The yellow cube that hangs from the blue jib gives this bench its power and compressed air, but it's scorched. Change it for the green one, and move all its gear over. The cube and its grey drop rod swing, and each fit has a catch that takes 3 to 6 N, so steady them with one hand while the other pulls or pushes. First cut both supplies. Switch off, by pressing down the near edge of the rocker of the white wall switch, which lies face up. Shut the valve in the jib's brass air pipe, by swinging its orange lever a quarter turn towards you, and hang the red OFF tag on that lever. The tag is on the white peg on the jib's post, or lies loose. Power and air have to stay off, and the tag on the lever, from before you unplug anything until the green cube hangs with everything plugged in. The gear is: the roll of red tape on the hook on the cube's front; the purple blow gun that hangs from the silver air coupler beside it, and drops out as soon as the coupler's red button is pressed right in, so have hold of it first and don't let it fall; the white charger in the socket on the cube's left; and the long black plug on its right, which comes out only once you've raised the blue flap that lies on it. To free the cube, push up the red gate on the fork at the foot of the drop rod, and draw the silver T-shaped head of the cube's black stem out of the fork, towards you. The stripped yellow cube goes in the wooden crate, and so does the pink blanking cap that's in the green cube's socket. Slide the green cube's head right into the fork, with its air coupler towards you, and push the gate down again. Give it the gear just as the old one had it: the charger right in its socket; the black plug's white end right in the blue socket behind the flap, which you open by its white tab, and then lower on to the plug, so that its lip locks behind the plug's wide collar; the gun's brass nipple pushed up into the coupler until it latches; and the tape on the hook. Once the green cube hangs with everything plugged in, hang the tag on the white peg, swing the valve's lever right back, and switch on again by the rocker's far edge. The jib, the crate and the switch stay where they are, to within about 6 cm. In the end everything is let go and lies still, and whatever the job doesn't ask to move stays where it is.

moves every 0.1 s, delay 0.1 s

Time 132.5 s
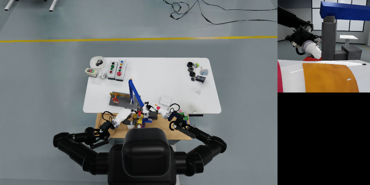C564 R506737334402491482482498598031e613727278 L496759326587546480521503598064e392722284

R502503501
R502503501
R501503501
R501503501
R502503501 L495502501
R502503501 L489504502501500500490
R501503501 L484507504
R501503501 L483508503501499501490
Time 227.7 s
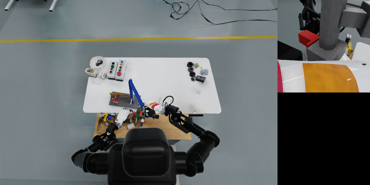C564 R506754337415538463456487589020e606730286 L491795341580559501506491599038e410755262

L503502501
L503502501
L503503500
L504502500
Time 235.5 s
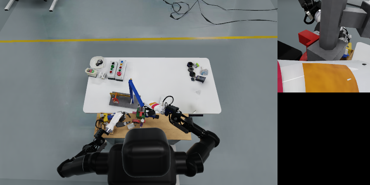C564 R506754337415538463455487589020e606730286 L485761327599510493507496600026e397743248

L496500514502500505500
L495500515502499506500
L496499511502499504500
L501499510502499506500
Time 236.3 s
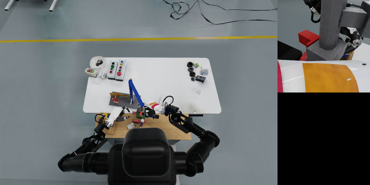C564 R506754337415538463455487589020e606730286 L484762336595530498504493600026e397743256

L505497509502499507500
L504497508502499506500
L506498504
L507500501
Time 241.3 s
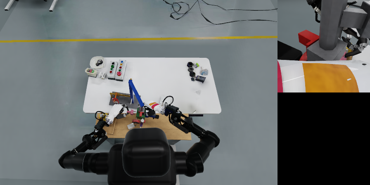C564 R506754337415537463455487589020e606730286 L482764341593537499505491599014e397743259

L498500501
L498500501
L498500501
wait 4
L495502497500498501490
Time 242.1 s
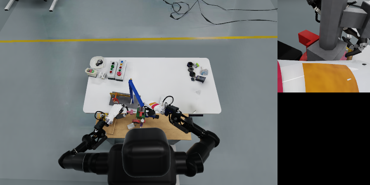C564 R506754337415537463455487589020e606730286 L482764341593537500504491600014e396742258

L490503494500497502490
L489504491500497502490
L489505491500496502490
L489505490500496502490
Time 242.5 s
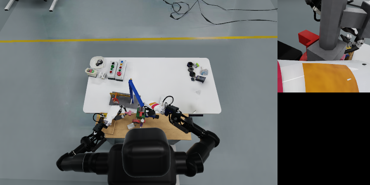C564 R506754337415537463455487589020e606730286 L478765339592540504500490600014e395741256

L490505490500496503490
L489505490500496503490
L490505490500496502490
L494504494
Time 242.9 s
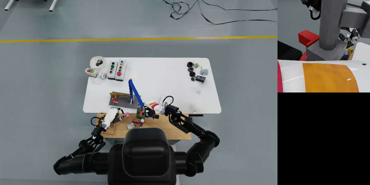C564 R506754337415537463455487589020e606730286 L473767335589543511493489599014e393738250

L494503493499498501490
L491503492500497502490
L489504491500496503490
L489505491500496502490
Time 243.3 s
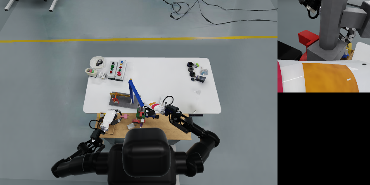C564 R506754337415537463455487589020e606730286 L469768332588546515489489599014e392736247

L490505490500496502490
L490505490500496503490
L490504490500496502490
L489504491500496502490
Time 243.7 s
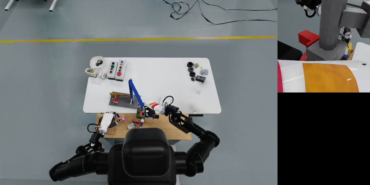C564 R506754337415537463455487589020e606730286 L465770329585549521483487598014e392734242

L494503494e504501485
L494504494499498501490e505502485
L493508491498497501490
L490508492498497502490
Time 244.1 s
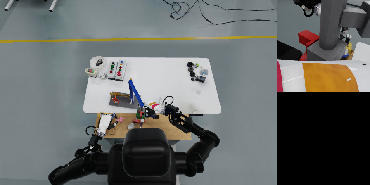C564 R506754337415537463455487589020e606730286 L461772327583551524480487597014e393733237

L490507494499497502490
L490507494499497503490e505500484
L489509493499497503490e507501482
L491511490498497502490
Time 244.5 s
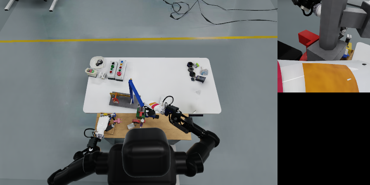C564 R506754337415537463455487589020e606730286 L457774324579555527476487596014e393732233

L490509493498497502490
L490508495498497502490
L489509495498497503490e506501487
L489510495498498503490e508502486
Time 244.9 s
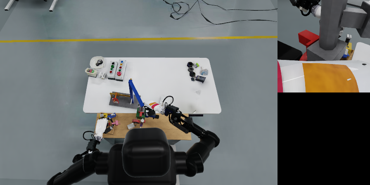C564 R506754337415537463455487589020e606730286 L453777323576558529473488595014e394731230

L491512493497498502490
L490511495498497502490
L490510496498497503490
L490510496498498503490
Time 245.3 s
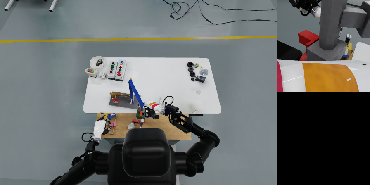C564 R506754337415537463455487589020e606730286 L448781320573562530470489595014e396731226

L490509496498498503490e506501491
L494506497e507503490
L496508495498498500490
L491509496499498502490
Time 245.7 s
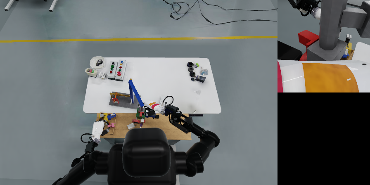C564 R506754337415537463455487589020e606730286 L445784319570565530468490594014e398731223

L489509496499498503490
L490509496498498502490
L490509496498497502490
L489510496498497503490e506502492
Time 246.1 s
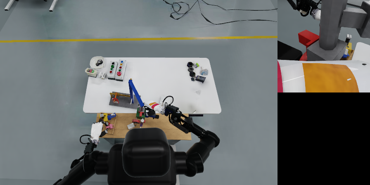C564 R506754337415537463455487589020e606730286 L440788318567568531465491593014e399730222

L490510496498498503490e507503492
L491511495498498502490
L494506497
L499507499
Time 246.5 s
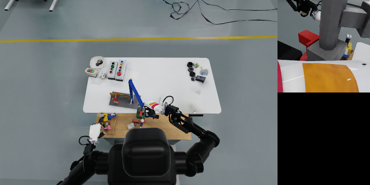C564 R506754337415537463455487589020e606730286 L436792316563571532463492592014e400731220

L501512500
L501509501
L501507501
L501509501
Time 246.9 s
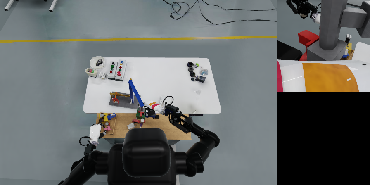C564 R506754337415537463455487589020e606730286 L436795316563571532463492593014e401733220

L501509501
L501506501e508507496
L501504501e508506496
L501503499499499500518
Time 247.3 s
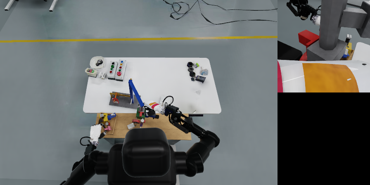C564 R506754337415537463455487589020e606730286 L436798316563571532463491593014e403735220

L501501499499500500518
L502500500500500500511
L501500500500500500505
hold
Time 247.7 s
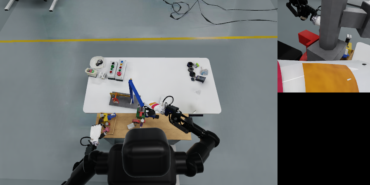C564 R506754337415537463455487589020e606730286 L436798316563571532463492592022e404735220

hold
hold
L499491499
L496482498
L494479497
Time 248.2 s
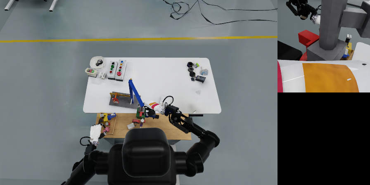C564 R506754337415537463455487589020e606730286 L436794316563571532462491592022e403733219

L495480495
L497489496
L499498497
hold
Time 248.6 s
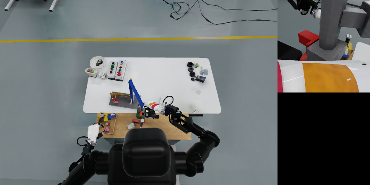C564 R506754337415537463455487589020e606730286 L434789315563571532463492592022e400729218

hold
hold
L506500500500500499511
L512501500499501499511
L515501501499501498507
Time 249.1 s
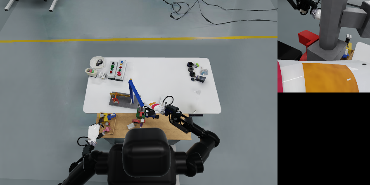C564 R506754337415537463455487589020e606730286 L437790315564571530463493593029e401729218

L515500502499501498500
L515500501
L515500501500501498500
L515500501499501497500
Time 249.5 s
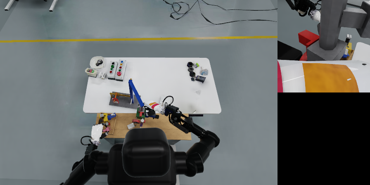C564 R506754337415537463455487589020e606730286 L443791315566570528465496593030e402732218

L510500502
L511499502500500499511
L514500501499501498511
L515500501499501498507
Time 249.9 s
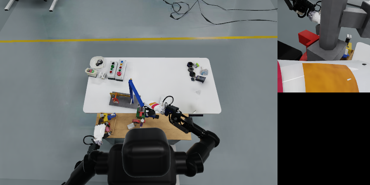C564 R506754337415537463455487589020e606730286 L448791315568569526466498594037e404735219

L514500501499501498500
L515500502
L515500502499501498500
L515500502
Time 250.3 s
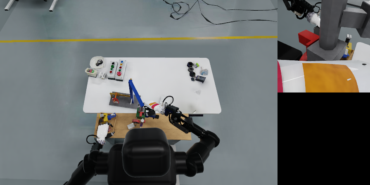C564 R506754337415537463455487589020e606730286 L453792315569568523467501594037e406738220

L511499502
L511500502499501498509
L513501503498501497509
L515501504499501497506
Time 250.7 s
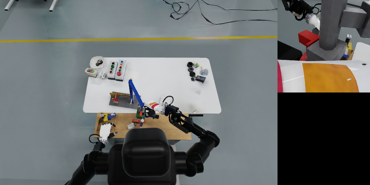C564 R506754337415537463455487589020e606730286 L458792315571567521468504595042e408741221

L515500504499501497500
L514501504498502498500
L514501504499502498500
L514501504499501498500e510510502
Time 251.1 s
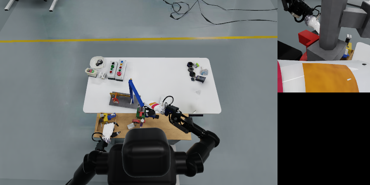C564 R506754337415537463455487589020e606730286 L464793316574565518471507596042e410745223

L510502503e510508501
L508501504499500498507
L509501504499501498507
L509501505499502498505
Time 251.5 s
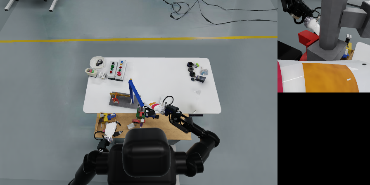C564 R506754337415537463455487589020e606730286 L468793317576564516472509596046e413748224

L508501504498501498500
L507501504499501498500
L507501504
L507502503499501499500
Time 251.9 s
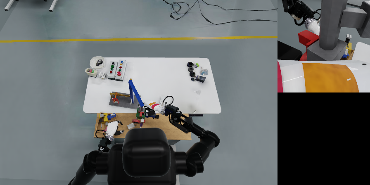C564 R506754337415537463455487589020e606730286 L471794319577562514474511596046e413750226

L506501503
L505500503499501499500
L505501502
L504501502e508504499
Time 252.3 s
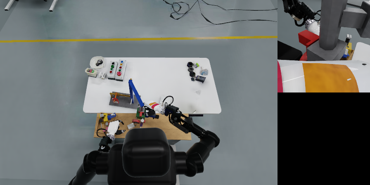C564 R506754337415537463455487589020e606730286 L473794320578561512475513596046e415751227

L504501502499501499500e508504499
L505501502
L504501502
L504501502499500499500
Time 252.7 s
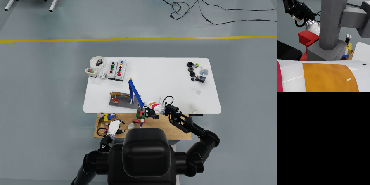C564 R506754337415537463455487589020e606730286 L474795320579561510476514596046e416753228

L505502502
L505501502500501499500
L504501502
L504501502499501499500
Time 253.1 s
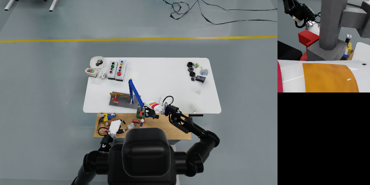C564 R506754337415537463455487589020e606730286 L475795321580560509477515596046e417754229

L504500501
L502500501
hold
hold
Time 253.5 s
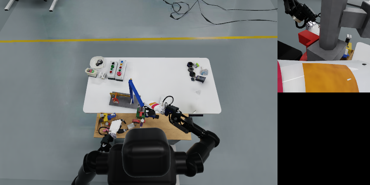C564 R506754337415537463455487589020e606730286 L476795321580559508478516596046e418754229

hold
L503503501
L505505501
L506505501
L505505501
L504504502
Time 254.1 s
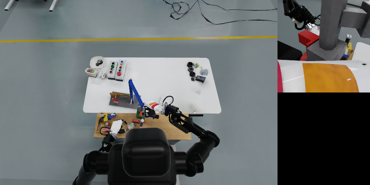C564 R506754337415537463455487589020e606730286 L478798321580559508478517596046e419755230

L504503502
L504502501
L503503501
L503503501
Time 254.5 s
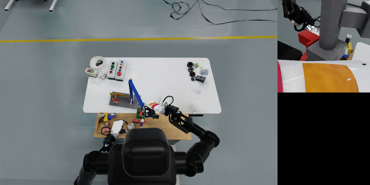C564 R506754337415537463455487589020e606730286 L480799322580559508478517596046e420756230

L503502501
L503502501
L503502501
L504502501
